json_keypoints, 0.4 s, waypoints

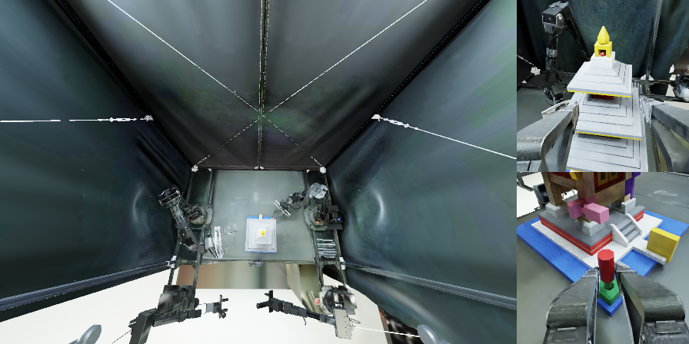R -12 -119 60, -68 70 -22, 72 69 -2, 13. L -166 119 382, 18 -98 -4, -98 -18 4, 60. Camera -180 15 1234, 43 -1 -90, 1 -100 1
{"right": {"points": [69.3, -202.7, 86.0, -24.2, -130.2, 60.2, -0.4, -107.2, 59.7]}, "left": {"points": [-187.4, 237.0, 386.7, -204.9, 111.8, 383.8, -126.4, 126.4, 380.4]}}

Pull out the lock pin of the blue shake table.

{"right": {"points": [71.3, -203.5, 75.0, -17.9, -125.7, 53.1, -3.5, -111.8, 52.9]}, "left": {"points": [-187.5, 237.0, 386.8, -204.9, 111.7, 384.0, -126.5, 126.4, 380.4]}}
